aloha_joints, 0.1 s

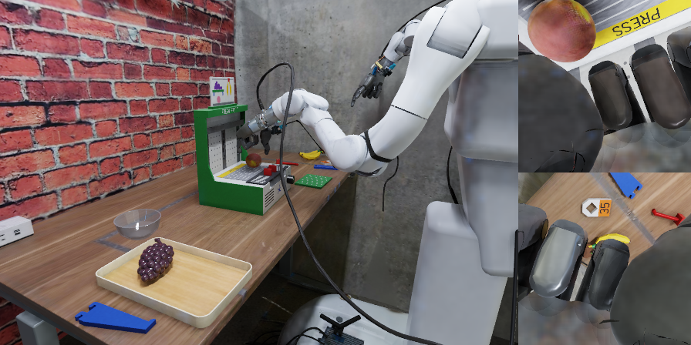R joints -150 -56 108 -134 47 -63 20, 319 -529 325, 30 49 -82, -27 87 42, 94, tips -33 -104 249, -34 -216 249, -3 -137 150, 18 -140 143, 34 -152 127. L joints 34 7 43 -105 85 47 -47, 595 -33 154, 11 -25 -96, 93 36 1, 87, tips -57 117 239, -60 219 238, -19 146 142, 0 150 132, 19 159 122. Camera 42 970 418, 45 -85 -28, -88 -47 0
[0.587, 0.117, 0.750, -1.837, 1.489, 0.821, -0.820, 0.93, -0.057, 0.117, 0.239, -0.060, 0.219, 0.238, -0.019, 0.146, 0.142, 0.000, 0.150, 0.132, 0.019, 0.159, 0.122, -2.624, -0.972, 1.876, -2.333, 0.815, -1.091, 0.353, 1.00, -0.033, -0.104, 0.249, -0.034, -0.216, 0.249, -0.003, -0.137, 0.150, 0.018, -0.140, 0.143, 0.034, -0.152, 0.127]

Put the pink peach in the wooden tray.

[0.617, 0.110, 0.750, -1.790, 1.456, 0.813, -0.740, 0.92, -0.057, 0.117, 0.239, -0.059, 0.218, 0.238, -0.019, 0.146, 0.142, 0.000, 0.150, 0.132, 0.019, 0.159, 0.122, -2.624, -0.972, 1.876, -2.333, 0.815, -1.091, 0.353, 1.00, -0.033, -0.104, 0.249, -0.034, -0.216, 0.249, -0.003, -0.137, 0.150, 0.018, -0.140, 0.143, 0.034, -0.152, 0.127]
